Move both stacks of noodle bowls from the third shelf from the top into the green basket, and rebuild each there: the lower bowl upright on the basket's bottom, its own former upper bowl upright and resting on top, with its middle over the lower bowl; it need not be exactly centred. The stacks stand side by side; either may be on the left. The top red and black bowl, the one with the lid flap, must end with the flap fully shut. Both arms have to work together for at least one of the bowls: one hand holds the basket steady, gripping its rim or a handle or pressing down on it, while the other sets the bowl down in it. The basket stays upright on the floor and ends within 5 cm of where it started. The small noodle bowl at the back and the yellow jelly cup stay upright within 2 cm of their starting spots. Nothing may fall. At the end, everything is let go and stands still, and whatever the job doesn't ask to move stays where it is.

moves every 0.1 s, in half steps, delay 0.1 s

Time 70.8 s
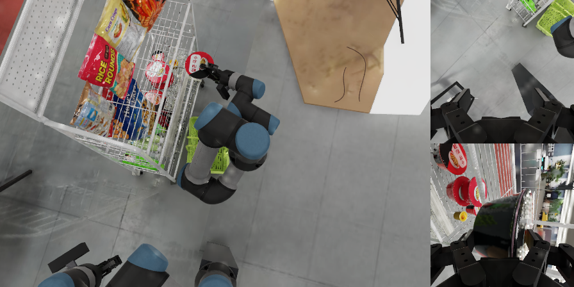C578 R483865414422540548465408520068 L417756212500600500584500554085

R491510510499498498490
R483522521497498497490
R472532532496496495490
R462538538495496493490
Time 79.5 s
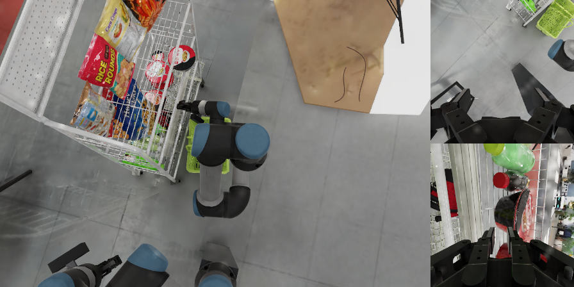C578 R443938395416550522451413512018 L417756212500600500584500554085

R476524506
R483516505
R482518504
R480520504
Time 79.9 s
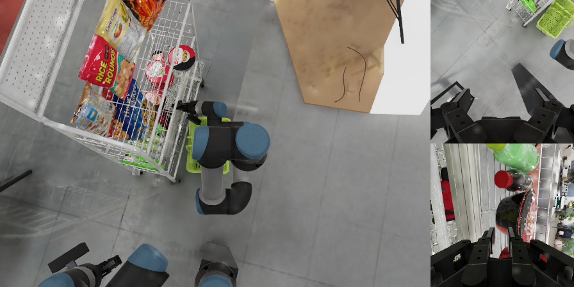C578 R440941396416550522451413512018 L417756212500600500584500554085

R476524506
R479522507
R481520506
R480518504
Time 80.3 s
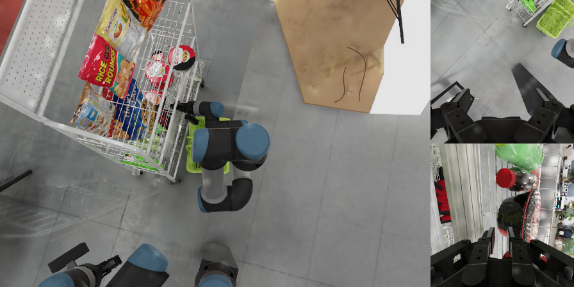C578 R437944397416550522451413512018 L417756212500600500584500554085

R480512504
R482508504
R483504505
R485504505
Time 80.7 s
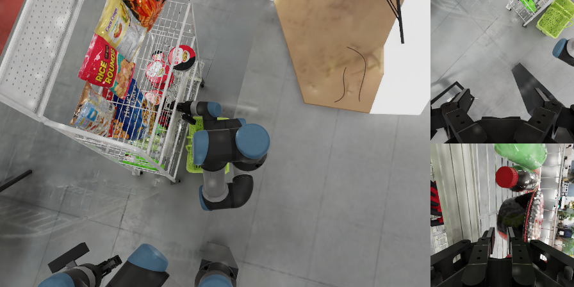C578 R433945398416550522451413512018 L417756212500600500584500554085

R485504505
R486504502
R488502503
R490502502
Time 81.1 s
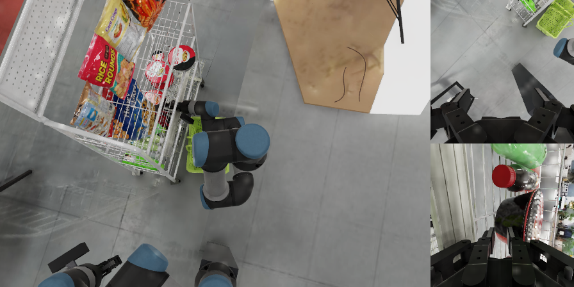C578 R431945398416550522451413512018 L417756212500600500584500554085

R491502504
R490504502
R492504501
R492504501
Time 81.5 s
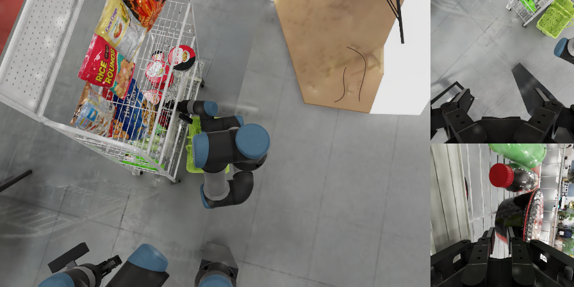C578 R429946398416550522451413512018 L417756212500600500584500554085

R492502501
R493502503
R494502501
R494502502
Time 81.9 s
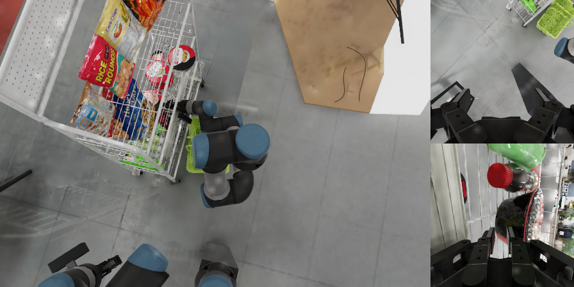C578 R428946399416550522451414512018 L417756212500600500584500554085

R494502501
R494502502
R494504501
R494504502
